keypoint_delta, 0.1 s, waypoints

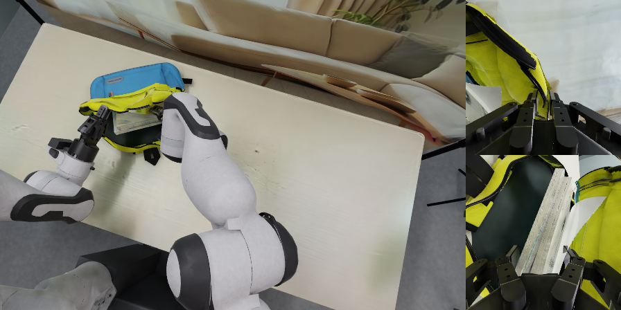R -260 917 361, -70 54 47, -39 -84 38, 64. L -391 788 328, 46 -20 87, 1 -97 -23, 15. Camera 1003, 0 97 24, 100 0 0

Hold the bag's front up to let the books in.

R488492508510506496499518485 L501504496501519504500490497
